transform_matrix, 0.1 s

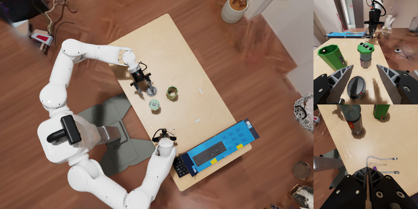R 420 -199 99, 12 32 -94, 92 -39 -2, 3. L 445 106 136, 8 -86 -50, -100 -9 -1, 60. Camera 388 -162 1407, 6 12 -99, 90 -43 0
right matrix: 0.368 0.922 0.116 0.420 0.866 -0.386 0.319 -0.199 0.339 -0.016 -0.941 0.099; gripper: 0.003
left matrix: 0.038 -0.996 0.083 0.445 -0.497 -0.091 -0.863 0.106 0.867 -0.009 -0.498 0.136; gripper: 0.060

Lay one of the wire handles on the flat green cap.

right matrix: 0.220 0.973 0.062 0.422 0.915 -0.228 0.333 -0.185 0.338 -0.016 -0.941 0.127; gripper: 0.000
left matrix: 0.037 -0.996 0.082 0.445 -0.497 -0.089 -0.863 0.106 0.867 -0.009 -0.499 0.136
